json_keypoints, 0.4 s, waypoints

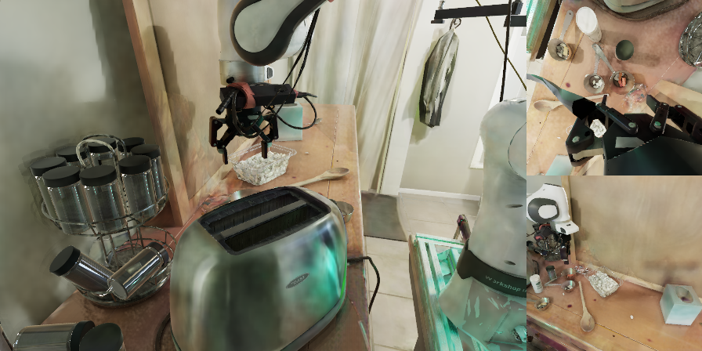R 502 -85 134, 0 0 -100, 80 59 0, 88. Camera 262 518 405, 28 -86 -43, -95 -31 -2
{"arm": {"points": [501.7, -84.9, 254.4, 458.9, -116.6, 134.1, 545.5, -52.6, 134.6]}}

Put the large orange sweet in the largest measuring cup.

{"done": true}
